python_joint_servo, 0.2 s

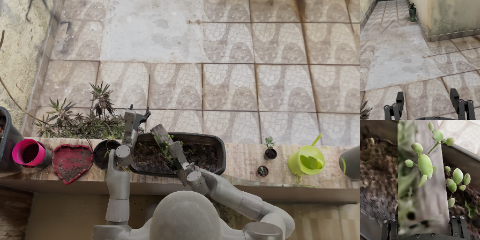R joints 19 25 -62 -119 71 48 -59, 349 42 174, 56 36 -74, 53 -85 0, 60. L joints 0 9 1 -102 -7 26 -6, 566 214 257, 96 -15 -25, -16 -99 -1, 71. Camera 59 26 1398, 37 0 -93, 1 -100 1
right.servo_j([0.339, 0.433, -1.088, -2.080, 1.234, 0.830, -1.027])
right.gripper.move(0.060)
left.servo_j([-0.005, 0.158, 0.026, -1.779, -0.131, 0.453, -0.113])
left.gripper.move(0.071)

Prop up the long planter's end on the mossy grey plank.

right.servo_j([0.343, 0.427, -1.068, -2.099, 1.269, 0.858, -1.057])
right.gripper.move(0.049)
